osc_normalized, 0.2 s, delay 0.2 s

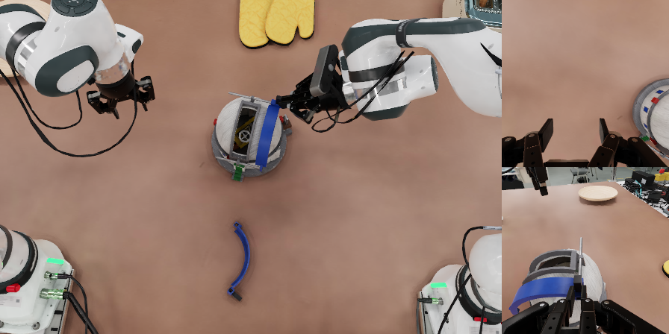R 404 -76 196, 16 77 -61, 98 -20 0, 13. L 345 287 223, 2 1 -100, 35 -93 0, 65. Camera -143 -27 1090, 38 3 -92, 6 -100 0

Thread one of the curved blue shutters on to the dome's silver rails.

[-0.001, 0.001, 0.000, 0.000, 0.000, 0.000, 1.00, 0.000, 0.000, 0.000, 0.000, 0.000, 0.000, -0.45]
